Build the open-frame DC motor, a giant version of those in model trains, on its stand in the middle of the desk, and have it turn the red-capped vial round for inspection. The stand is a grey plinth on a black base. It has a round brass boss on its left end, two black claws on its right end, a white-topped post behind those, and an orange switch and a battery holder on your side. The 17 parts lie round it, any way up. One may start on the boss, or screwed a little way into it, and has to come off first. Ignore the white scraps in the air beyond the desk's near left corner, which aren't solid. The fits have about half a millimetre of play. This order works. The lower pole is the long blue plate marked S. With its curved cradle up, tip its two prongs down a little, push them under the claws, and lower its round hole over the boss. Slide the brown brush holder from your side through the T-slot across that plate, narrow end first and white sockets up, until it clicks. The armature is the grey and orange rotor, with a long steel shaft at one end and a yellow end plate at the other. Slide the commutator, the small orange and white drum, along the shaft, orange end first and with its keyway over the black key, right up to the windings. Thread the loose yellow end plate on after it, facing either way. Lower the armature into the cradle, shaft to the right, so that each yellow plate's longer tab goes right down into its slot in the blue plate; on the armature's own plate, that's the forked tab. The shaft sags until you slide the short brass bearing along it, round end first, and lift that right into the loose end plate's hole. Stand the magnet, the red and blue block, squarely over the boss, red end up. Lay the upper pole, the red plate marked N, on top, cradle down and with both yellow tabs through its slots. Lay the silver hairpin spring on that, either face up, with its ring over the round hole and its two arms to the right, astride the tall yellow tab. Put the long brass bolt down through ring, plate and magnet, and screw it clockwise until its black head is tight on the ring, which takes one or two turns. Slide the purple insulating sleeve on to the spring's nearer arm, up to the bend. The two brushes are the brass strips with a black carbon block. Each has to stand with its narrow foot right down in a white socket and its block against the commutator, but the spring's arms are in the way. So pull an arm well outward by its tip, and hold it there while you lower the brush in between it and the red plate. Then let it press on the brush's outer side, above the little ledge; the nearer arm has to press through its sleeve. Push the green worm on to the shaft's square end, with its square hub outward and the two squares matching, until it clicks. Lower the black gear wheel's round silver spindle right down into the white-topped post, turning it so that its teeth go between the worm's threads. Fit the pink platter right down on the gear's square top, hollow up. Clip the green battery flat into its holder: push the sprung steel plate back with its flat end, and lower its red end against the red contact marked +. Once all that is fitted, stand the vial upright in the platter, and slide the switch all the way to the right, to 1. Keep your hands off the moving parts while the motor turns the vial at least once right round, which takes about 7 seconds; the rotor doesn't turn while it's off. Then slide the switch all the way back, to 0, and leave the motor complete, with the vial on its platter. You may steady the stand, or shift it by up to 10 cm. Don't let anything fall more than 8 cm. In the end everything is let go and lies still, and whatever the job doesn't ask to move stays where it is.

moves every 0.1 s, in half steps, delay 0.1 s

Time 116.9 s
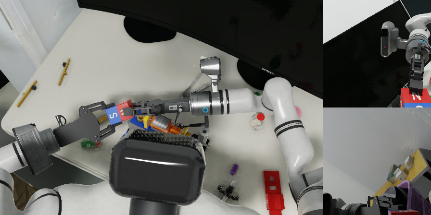C564 R477681331401512498509580559051e573666282 L473684331587515547533553422039e400658240

R490500502
R494500501
R496498499
hold
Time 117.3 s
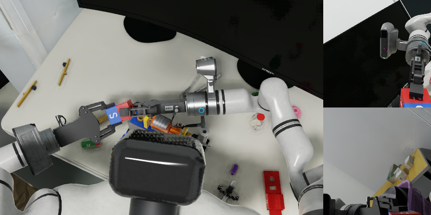C564 R476681332401512499509580559051e573666282 L473684331587515547533553422039e400658240

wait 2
R498500498500500500460
R498500498500500500460
R500502500500500500461
R500500500500500500461
